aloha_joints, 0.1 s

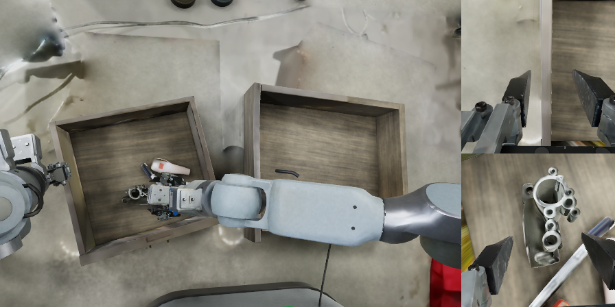R joints -21 82 -72 71 38 -29 -6, 282 223 60, 4 55 -83, 100 -6 0, 67. L joints 71 -18 -4 -105 -110 35 -44, 340 412 174, 21 4 -98, 24 -97 1, 39. Camera 296 195 871, 11 -22 -97, -2 -98 21
[1.231, -0.315, -0.066, -1.833, -1.920, 0.607, -0.760, 0.39, -0.375, 1.439, -1.251, 1.247, 0.658, -0.503, -0.104, 0.66]

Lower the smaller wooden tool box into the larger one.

[1.203, -0.307, -0.028, -1.827, -1.921, 0.598, -0.753, 0.39, -0.427, 1.385, -1.161, 1.416, 0.747, -0.694, 0.095, 0.62]
